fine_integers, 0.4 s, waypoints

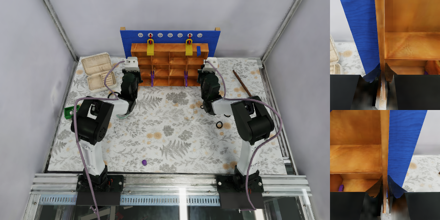R 525 -168 174, 100 -1 0, -1 -100 1, 5. L 525 173 174, 100 -1 -1, -1 -100 1, 5. Camera -176 25 981, 50 0 -87, 0 -100 0
52530,-16764,17435,22111,21,22081,502,52537,17284,17372,22242,-2,22076,500

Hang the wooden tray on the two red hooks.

52498,-16676,16329,22080,-50,22180,0,52572,17253,16328,22137,-28,22170,0
